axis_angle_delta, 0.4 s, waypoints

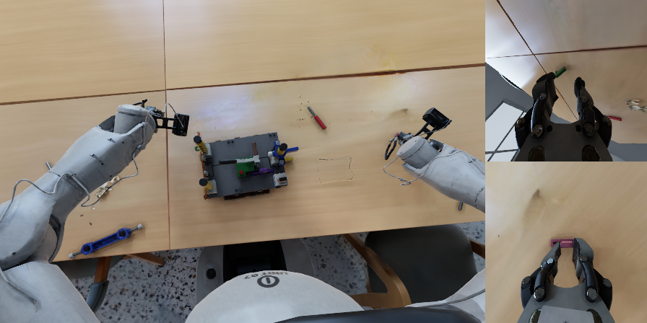R 447 -590 33, 42 -46 -78, -74 -67 0, 23. L 573 303 98, 42 6 -91, -88 26 -39, 34. Camera 238 32 909, 20 -2 -98, -9 -100 0

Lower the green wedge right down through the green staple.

right position: 0.0 0.0 0.0; rotation: 0.93 -0.36 -0.11 0.1; gripper: 0.0
left position: 2.0 2.1 -1.1; rotation: 0.63 -0.09 -0.77 28.1; gripper: 3.4
